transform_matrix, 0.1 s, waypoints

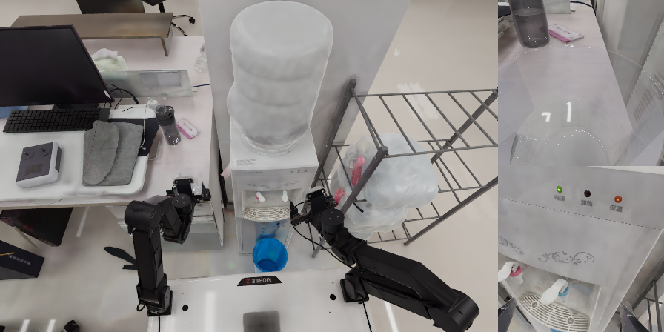R 285 -176 111, 89 29 -34, 31 -95 0, 87. L 411 233 36, 95 -1 -31, -2 -100 -1, 86. Camera -130 40 947, 56 -4 -83, -6 -100 0
right matrix: 0.319 0.313 0.894 0.285 0.109 -0.950 0.294 -0.176 0.941 0.003 -0.337 0.111; gripper: 0.087
left matrix: 0.314 -0.017 0.949 0.411 -0.016 -1.000 -0.012 0.233 0.949 -0.011 -0.314 0.036; gripper: 0.086

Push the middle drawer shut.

right matrix: 0.323 0.315 0.892 0.286 0.109 -0.949 0.295 -0.177 0.940 0.002 -0.341 0.112; gripper: 0.088
left matrix: 0.307 -0.017 0.951 0.351 -0.017 -1.000 -0.013 0.237 0.951 -0.012 -0.308 0.056; gripper: 0.083
